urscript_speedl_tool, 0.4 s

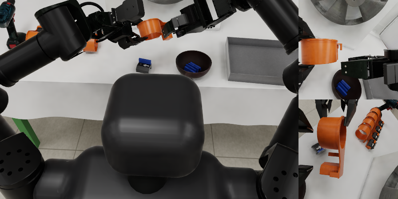R 65 509 766, -62 70 36, 73 34 60, 62. L -34 504 775, 62 48 62, 24 64 -73, 47. Camera 685, -1 74 68, 100 2 0

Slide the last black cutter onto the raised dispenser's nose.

speedl(in_tool([-0.057, 0.005, 0.112, 0.14, -0.04, -0.65]), a=5) # right
rq_move(106) # right
speedl(in_tool([-0.056, -0.018, -0.063, 0.10, 0.02, -0.38]), a=5) # left
rq_move(254) # left
